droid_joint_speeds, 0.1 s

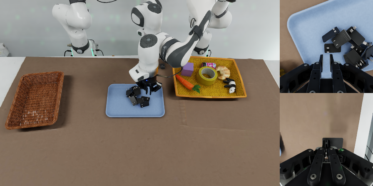R joints -28 -33 91 -131 38 126 132, 206 47 54, 5 -1 -100, -100 3 -5, 6. L joints -16 18 -35 -110 15 122 -34, 454 32 71, -1 7 -100, -30 -95 -6, 18. Camera 1033 -45 868, -58 3 -81, 2 100 2

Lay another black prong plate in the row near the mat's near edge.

[0.01, 0.02, 0.00, -0.01, 0.00, 0.04, 0.01, 1.00, -0.04, 0.07, 0.04, -0.04, 0.07, 0.11, -0.05, 0.80]
